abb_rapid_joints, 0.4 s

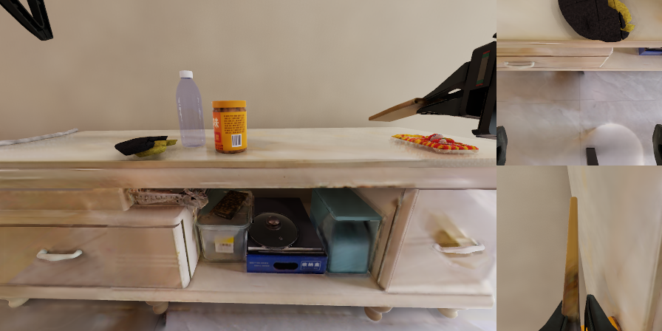R joints -19 55 28 13 -25 92, 338 -261 99, 97 11 -22, -23 12 -97, 11. L joints 13 76 98 -84 5 12, 269 266 188, 47 2 -88, 1 -100 -2, 98. Camera 54 -6 105, 95 3 -32, 3 -100 -2
T_ROB_R: MoveAbsJ [-19.1,55.0,27.5,13.5,-25.0,92.4], vmax, fine, tool0;
T_ROB_R: g_MoveTo 11.4;
T_ROB_L: MoveAbsJ [13.4,75.7,98.1,-84.5,5.1,11.6], vmax, fine, tool0;
T_ROB_L: g_MoveTo 98.2;

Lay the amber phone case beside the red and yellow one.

T_ROB_R: MoveAbsJ [-22.4,76.1,36.0,25.6,-29.2,91.4], vmax, fine, tool0;
T_ROB_R: g_MoveTo 0.0;
